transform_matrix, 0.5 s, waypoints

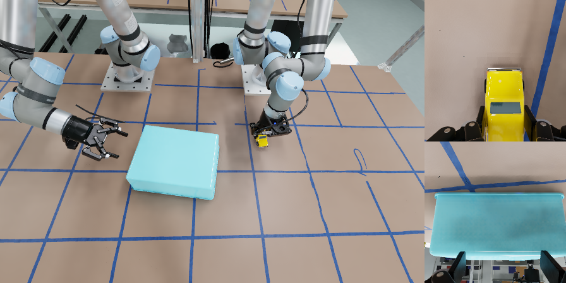R 498 -262 113, 12 83 -55, -99 14 -1, 88. L 391 283 31, -1 0 -100, 18 -98 0, 48. Camera 814 19 706, -50 6 -87, 2 100 6
right matrix: -0.066 -0.991 0.118 0.498 -0.541 0.135 0.830 -0.262 -0.838 -0.009 -0.545 0.113; gripper: 0.088
left matrix: 0.984 0.179 -0.006 0.391 0.179 -0.984 0.000 0.283 -0.006 -0.001 -1.000 0.031; gripper: 0.048

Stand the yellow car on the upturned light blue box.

right matrix: -0.067 -0.991 0.118 0.498 -0.541 0.135 0.830 -0.262 -0.839 -0.008 -0.545 0.113
left matrix: 0.986 0.167 -0.003 0.398 0.167 -0.986 0.000 0.279 -0.003 0.000 -1.000 0.118; gripper: 0.008
